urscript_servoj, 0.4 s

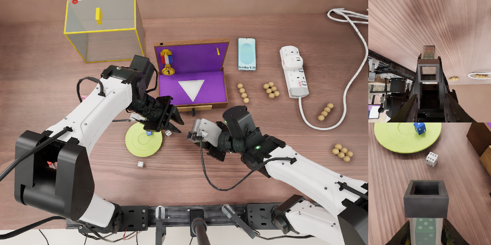R joints 33 81 30 -1 -26 -29, 228 -14 76, 23 66 -72, 94 -34 -1, 22. L joints -18 102 71 -63 45 -85, 255 49 138, -25 -66 -71, 94 -35 -1, 23. Camera 63 33 785, 30 0 -95, -1 -100 -1
servoj([0.5821, 1.4158, 0.5217, -0.0125, -0.4470, -0.5062]) # right
rq_move(197) # right
servoj([-0.3195, 1.7789, 1.2308, -1.0974, 0.7851, -1.4768]) # left
rq_move(193) # left

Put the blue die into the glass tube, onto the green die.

rq_move(225) # right
servoj([-0.2719, 1.7260, 1.1813, -1.0762, 0.4128, -0.9454]) # left
rq_move(171) # left
